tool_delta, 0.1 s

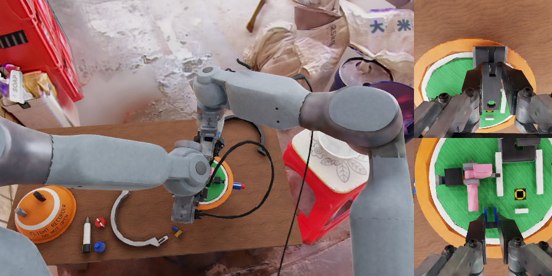R 2 820 372, -4 96 -28, -99 -1 11, 13. L -44 802 254, 0 99 13, -99 -1 10, 19. Camera 1381, 0 87 50, 100 0 0

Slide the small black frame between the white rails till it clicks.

R500500500500500500487 L489500502500498500481
